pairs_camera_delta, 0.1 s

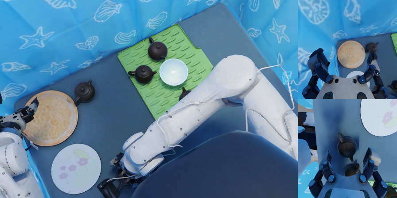R -86 262 930, -29 47 83, -65 -74 19, 104. L -416 25 827, -27 -53 80, 94 -34 9, 120. Camera 1029, 0 -26 -97

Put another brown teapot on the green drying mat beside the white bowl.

R: position x=+2 y=+9 z=+25 rotation rx=+0.0 ry=+0.4 rz=-0.3 grip=+1 | L: position x=+0 y=+0 z=+0 rotation rx=+0.0 ry=-0.1 rz=-0.1
